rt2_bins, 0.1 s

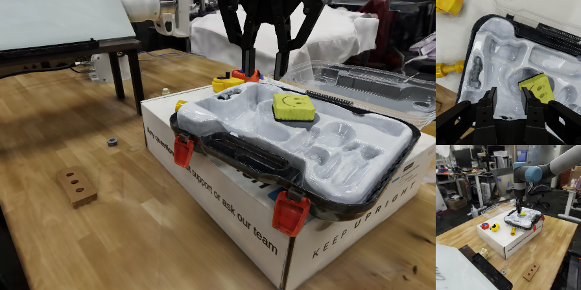R 556 -180 225, -1 0 -100, 25 -97 0, 34. Camera 208 -388 331, 66 56 -51, 64 -77 -1

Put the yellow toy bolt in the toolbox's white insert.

0 128 134 127 128 128 112 154
